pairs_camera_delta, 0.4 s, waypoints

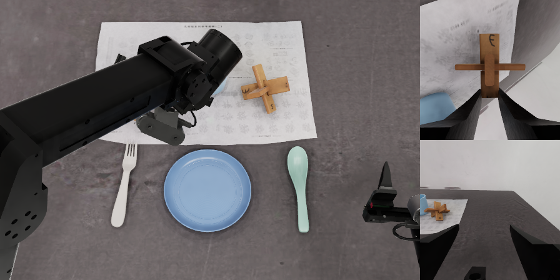R 301 46 628, 8 -76 64, 100 7 -5, 87. L -98 -111 762, -39 -22 89, -81 -38 -45, 27. Camera 712, 1 -45 -89

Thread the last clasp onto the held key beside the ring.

R: position x=-1 y=-2 z=-3 rotation rx=+0.5 ry=+0.0 rz=-0.2 grip=+1 | L: position x=-2 y=-1 z=+0 rotation rx=+0.3 ry=-0.6 rz=+0.2 grip=-27
